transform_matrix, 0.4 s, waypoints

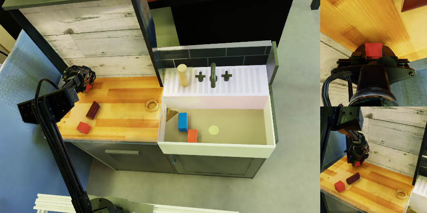R 427 231 18, 26 45 -85, -86 51 1, 30. Camera 11 -251 700, 44 24 -87, 15 -97 -19
matrix: -0.442 -0.859 0.259 0.427 -0.730 0.513 0.453 0.231 -0.522 0.011 -0.853 0.018; gripper: 0.030

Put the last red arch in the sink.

matrix: -0.438 -0.858 0.269 0.426 -0.730 0.514 0.450 0.220 -0.524 0.001 -0.851 0.038; gripper: 0.000
